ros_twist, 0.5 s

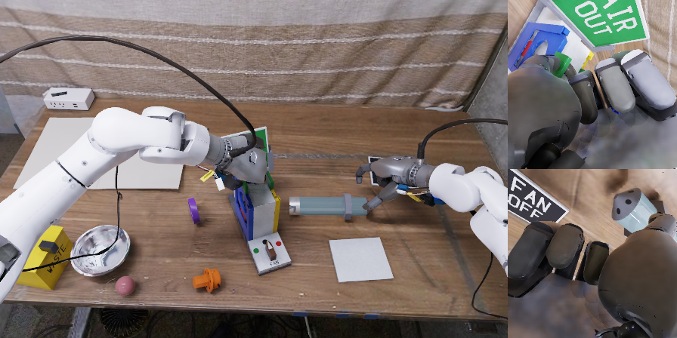R 601 -306 78, 0 36 -93, -100 5 2, 70, tips -21 -126 239, -21 -205 239, 4 -138 136, 28 -137 128, 36 -151 114. L 550 5 184, 45 19 -87, 38 -92 0, 5, tips -48 160 216, -47 171 217, -24 140 124, -1 144 121, 16 150 113. Camera 27 -1 824, 66 -2 -75, -1 -100 1

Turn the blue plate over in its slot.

right_twist: {linear: {x: 0.000, y: 0.000, z: 0.000}, angular: {x: 0.00, y: 0.00, z: 0.00}}
right_gripper: {position: 0.073}
right_thumb: {thumb_x: 0.000, thumb_y: 0.000, thumb_z: 0.000}
right_index: {index_x: 0.000, index_y: 0.000, index_z: 0.000}
right_middle: {middle_x: 0.000, middle_y: 0.000, middle_z: 0.000}
right_ring: {ring_x: 0.000, ring_y: 0.000, ring_z: 0.000}
right_little: {little_x: 0.000, little_y: 0.000, little_z: 0.000}
left_twist: {linear: {x: 0.002, y: 0.002, z: 0.132}, angular: {x: 0.00, y: 0.00, z: 0.00}}
left_gripper: {position: 0.000}
left_thumb: {thumb_x: 0.000, thumb_y: 0.000, thumb_z: 0.000}
left_index: {index_x: 0.000, index_y: 0.000, index_z: 0.000}
left_middle: {middle_x: 0.000, middle_y: 0.000, middle_z: 0.000}
left_ring: {ring_x: 0.000, ring_y: 0.000, ring_z: 0.000}
left_little: {little_x: 0.000, little_y: 0.000, little_z: 0.000}
